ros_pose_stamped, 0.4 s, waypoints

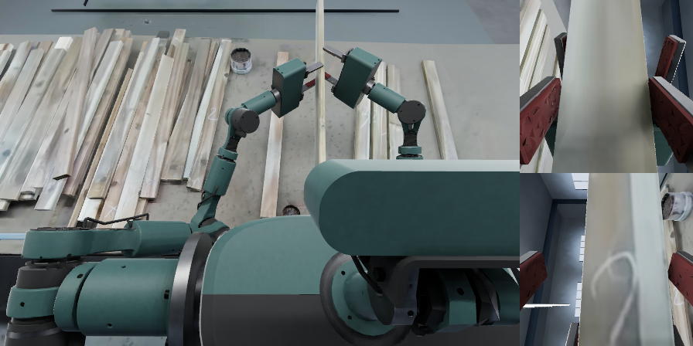R 615 -86 269, 70 72 0, 0 -1 -100, 74. L 575 -58 259, 58 -82 0, 2 1 100, 49. Camera -2 105 759, 45 0 -89, 0 -100 0
right_pose: {position: {x: 0.6146, y: -0.0862, z: 0.2691}, orientation: {x: -0.658, y: 0.263, z: -0.267, w: 0.653}}
right_gripper: {position: 0.0738}
left_pose: {position: {x: 0.5746, y: -0.0577, z: 0.2588}, orientation: {x: 0.673, y: 0.221, z: 0.208, w: 0.674}}
left_gripper: {position: 0.0488}

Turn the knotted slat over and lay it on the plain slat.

right_pose: {position: {x: 0.6147, y: -0.0864, z: 0.2710}, orientation: {x: -0.657, y: 0.265, z: -0.265, w: 0.654}}
right_gripper: {position: 0.0798}
left_pose: {position: {x: 0.5751, y: -0.0570, z: 0.2650}, orientation: {x: 0.667, y: 0.220, z: 0.210, w: 0.680}}
left_gripper: {position: 0.0065}
